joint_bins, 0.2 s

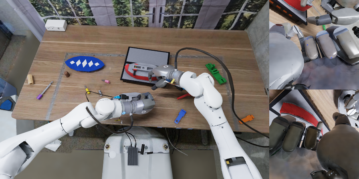R joints -51 -30 -13 -115 -42 6 54, 496 -92 114, -14 22 -96, -99 -11 12, 32, tips -68 -143 227, -67 -186 228, -31 -144 132, -12 -150 120, 3 -158 114. L joints 30 49 60 -123 138 -28 14, 448 -59 89, 91 -20 -37, -20 -98 4, 16, tips -63 152 219, -63 177 220, -29 146 128, -12 151 120, 5 160 111. Camera 121 -9 855, 42 1 -91, 0 -100 -2

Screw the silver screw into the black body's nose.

128 128 128 128 128 128 128 81 128 128 128 128 128 128 128 128 128 128 128 128 128 128 128 129 127 129 130 130 130 129 0 128 128 128 128 128 128 128 128 128 128 128 128 128 128 128
